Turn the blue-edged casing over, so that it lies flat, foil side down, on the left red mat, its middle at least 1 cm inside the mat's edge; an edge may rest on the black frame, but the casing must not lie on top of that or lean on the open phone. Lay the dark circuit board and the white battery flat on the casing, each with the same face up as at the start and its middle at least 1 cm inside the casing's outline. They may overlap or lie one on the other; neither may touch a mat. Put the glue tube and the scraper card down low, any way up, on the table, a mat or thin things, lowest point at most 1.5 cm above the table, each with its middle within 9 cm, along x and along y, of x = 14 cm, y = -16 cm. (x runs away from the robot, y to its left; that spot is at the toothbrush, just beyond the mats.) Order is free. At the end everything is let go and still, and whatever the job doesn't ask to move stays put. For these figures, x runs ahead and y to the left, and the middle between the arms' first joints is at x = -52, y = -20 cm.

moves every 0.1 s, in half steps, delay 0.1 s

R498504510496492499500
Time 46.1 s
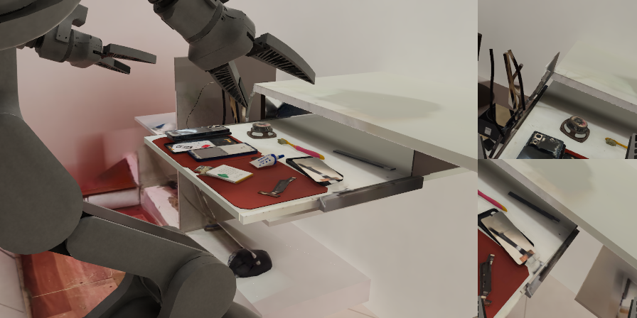C519 R516540450563563545576460449119e458505338 L442545557578534554563470428119e297505476

R492510521494486498500
R492510526492482497500
R492508526491482496500e524464500
R494508525491482496500e527456500
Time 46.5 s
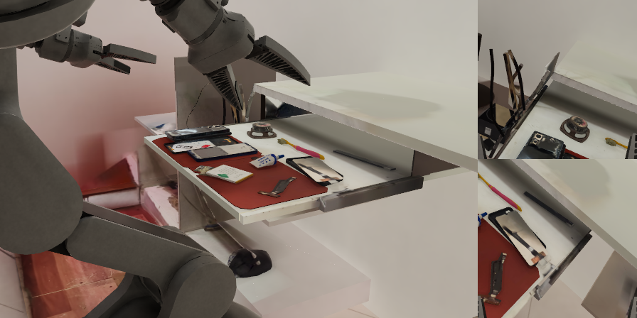C519 R515541454560564549580457459119e461504339 L442545557578534554563470428119e297505476

R484520526490482500500
R488516524491482499500
R490514525490482498500
R492512526490482498500e531474515
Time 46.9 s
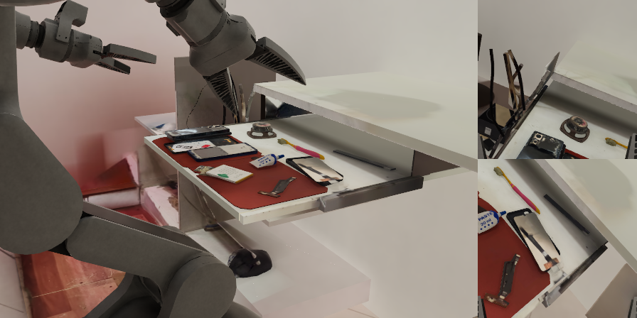C519 R513544459554566552584454472119e465498340 L442545557578534554563470428119e297505476

R493510527491482496500
R490514525491482499495
R490514525491482499495
R494510525491482496500
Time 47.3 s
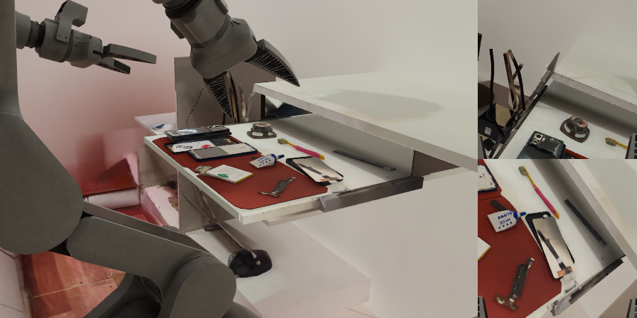C519 R511546464548569554586451485116e471494343 L442545557578534554563470428119e297505476

R492510526491482496500
R492510526490482498500
R492510526490482498500
R494510525491482496500
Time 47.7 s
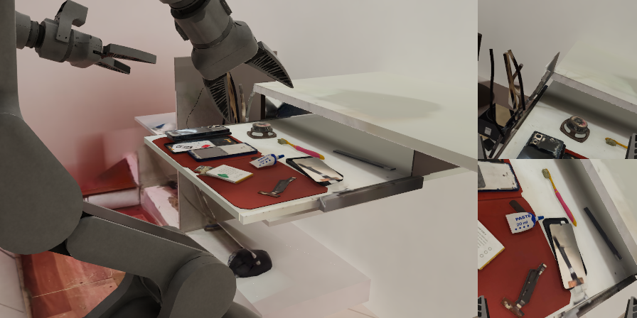C519 R509549469543572555586449500114e476490347 L442545557578534554563470428119e297505476

R493510527492482497500
R490510528492482497500
R495504531493482495500
R506486536494482491500
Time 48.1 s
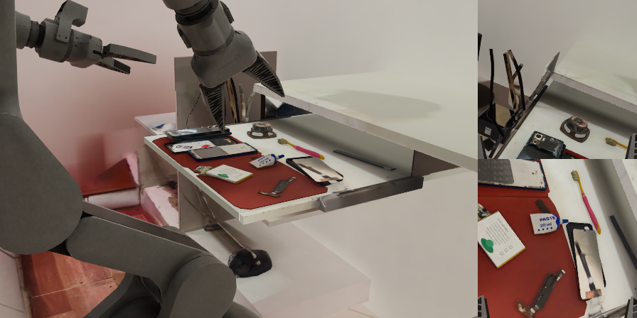C519 R505555473535576555586451515114e481490350 L442545557578534554563470428119e297505476

R516474540494484488500
R518472544494482488495e561518552
R516472548494480488495e567542571
R511472557494476488500e566534573
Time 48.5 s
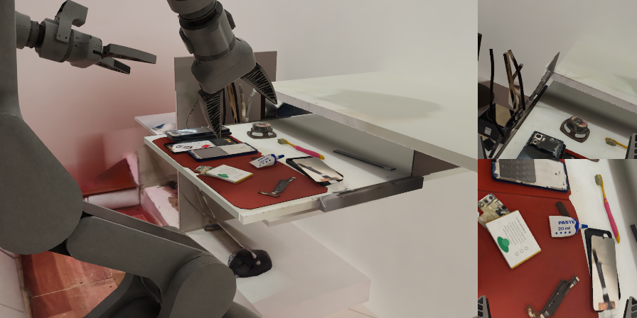C519 R503558476529579554584452525111e487494355 L442545557578534554563470428119e297505476

R506470561494474488500e561520570
R506470561495472487500e554506562
R509470557495474487500e542498551
R508476547495478489500
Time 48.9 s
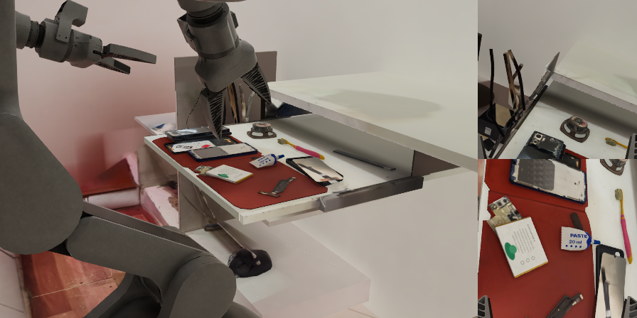C519 R502560483524582552577452541109e494499364 L442545557578534554563470428119e297505476

R507480539496482492500
R502490536496482495500
R499494536496482495500
R498498535493482495500
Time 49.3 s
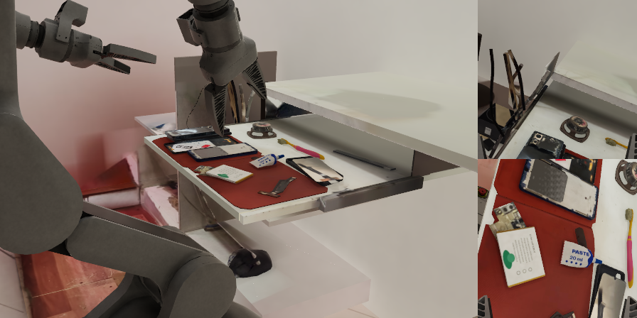C519 R501560489519584551569451553109e499498371 L442545557578534554563470428119e297505476

R496498534493482495500
R498496535495482494495
R496500534493482495495
R494500533492482497500
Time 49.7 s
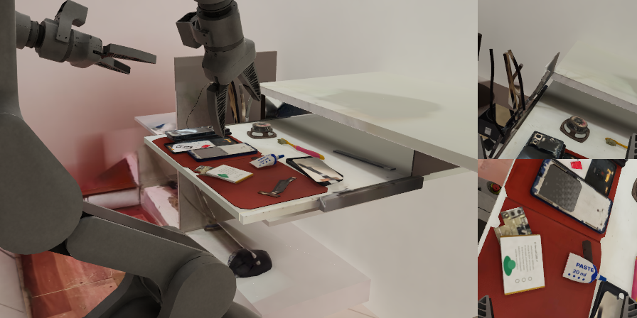C519 R500562494515586548561454564106e503498377 L442545557578534554563470428119e297505476

R496500534495482497500
R494502533495480497500
R494506530492480497500
R494504530491482496500
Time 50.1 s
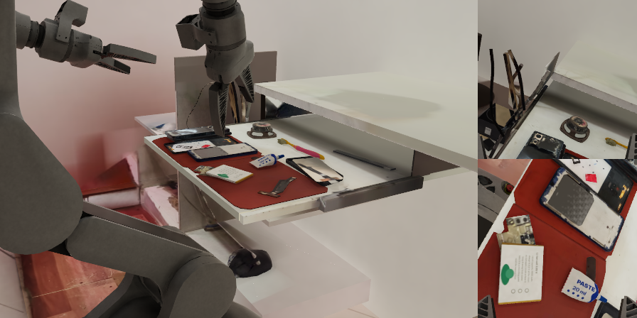C519 R498563499510589545551457574104e506497384 L442545557578534554563470428119e297505476

R493504531493482495500
R493504531493482495500
R494506530492482497500
R493506531492480497500
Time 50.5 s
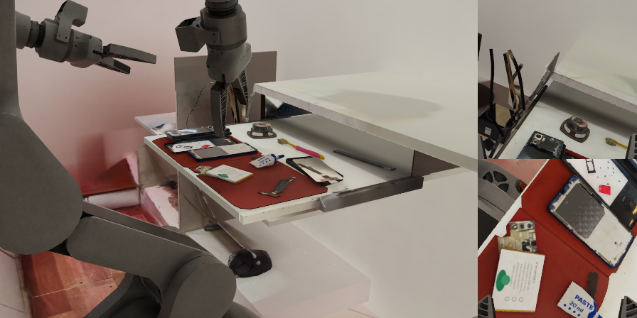C519 R496566505507591540541461582104e508495391 L442545557578534554563470428119e297505476

R494506530492480497500e516472540
R492506529492482497494e515466542
R498498535493482495494
R493502534493480495500
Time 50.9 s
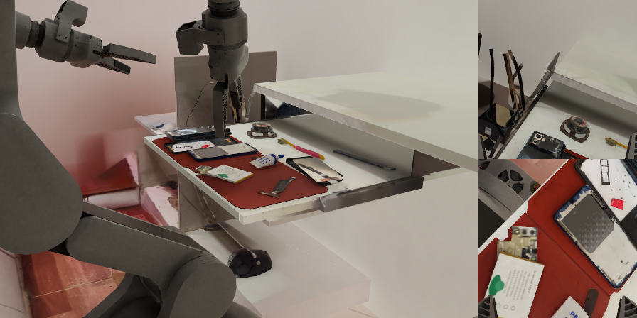C519 R495568510503594535529465589100e511491399 L442545557578534554563470428119e297505476

R490506528492482497500
R492508529492482497500e507470546
R492510529491480496500e507462549
R495498535493480495500
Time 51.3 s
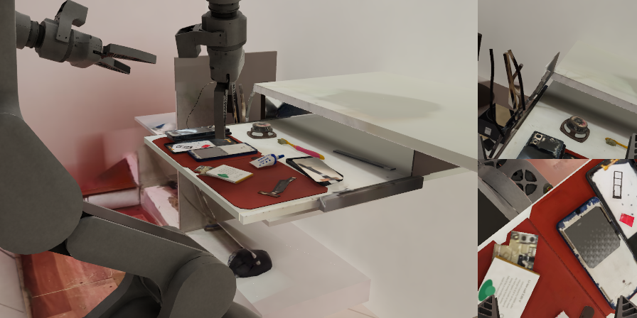C519 R493571514500596529517471594098e512488408 L442545557578534554563470428119e297505476

R491502533492482497500
R488510524491482499500
R487510525491480499500e497468549
R490510525492480497500e496460551
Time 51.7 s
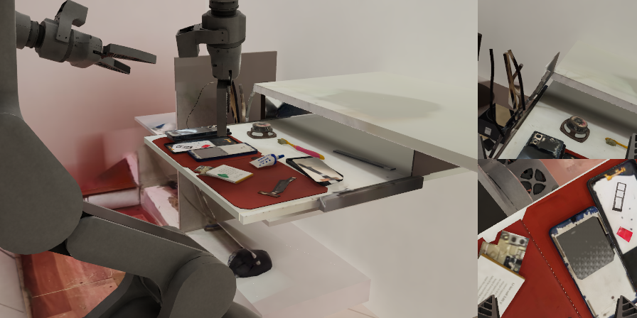C519 R491573520499597524505477597098e512485418 L442545557578534554563470428119e297505476

R495500535493482495500
R491504533492482497495
R487510525491482499495
R487512525491480499500e484472555
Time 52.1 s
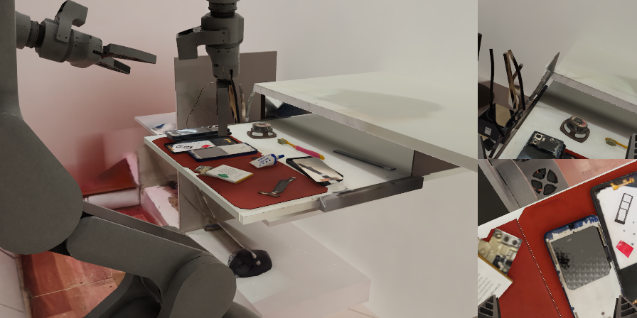C519 R490574526498598518492482598095e510480428 L442545557578534554563470428119e297505476

R488512524491482496500e483466556
R494494525498488496500
R492498519497490498500
R494506515494488498500
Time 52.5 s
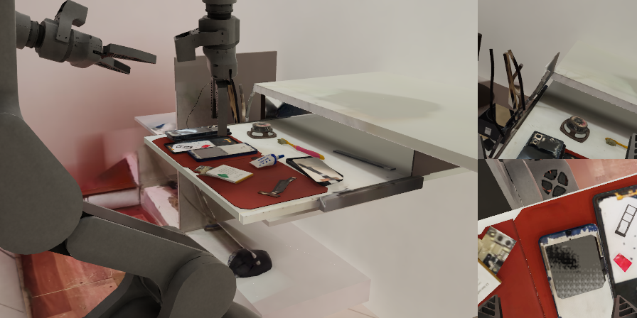C519 R488576530498599513482487597093e508476437 L442545557578534554563470428119e297505476

R491510516493486500500e481478541
R491512513493488500500e480474539
R496496524497488498500
R493500520497490498500
